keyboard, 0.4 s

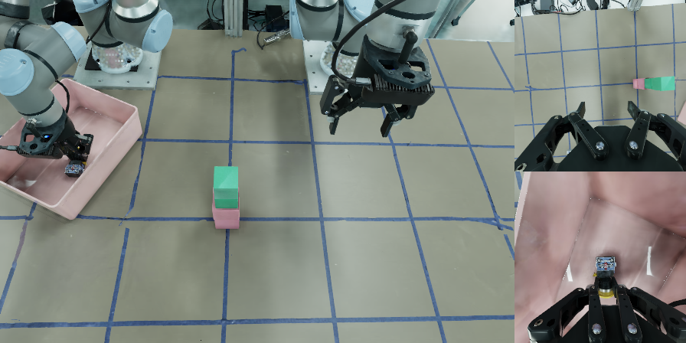R -427 770 469, 1 100 0, -100 0 2, 29. L 203 460 346, 1 98 -20, -100 1 3, 87. Camera 797, 5 87 50, 100 -6 0

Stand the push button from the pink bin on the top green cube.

R> r21 x29
